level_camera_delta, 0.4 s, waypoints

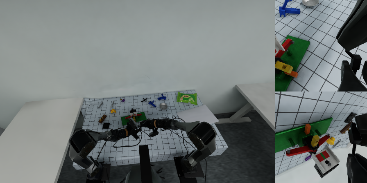R 9 810 381, -72 62 31, -69 -58 -44, 2. L -11 837 354, 69 57 44, 53 0 -85, 22. Camera 984, -2 75 66, 100 3 0

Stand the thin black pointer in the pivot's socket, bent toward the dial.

R500500500500500500498 L471475480500500500500
